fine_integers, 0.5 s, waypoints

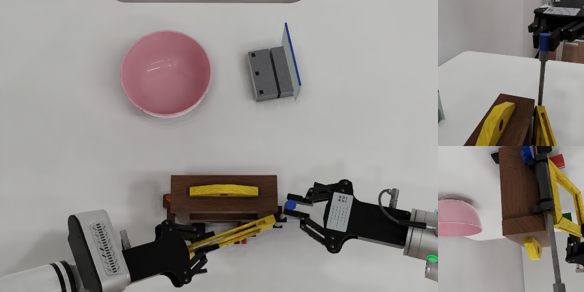R 287 -91 221, 25 93 -26, -97 26 0, 13. L 252 22 128, 30 -81 -50, -94 -35 -1, 11. Camera 165 5 950, 27 0 -96, 0 -100 0
28748,-9060,22068,-11795,15336,9014,1263,25199,2202,12778,18945,-13275,11069,1087

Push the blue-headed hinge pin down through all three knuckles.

28732,-9068,21941,-11818,15377,9004,0,24944,2119,12746,18944,-13250,11059,0
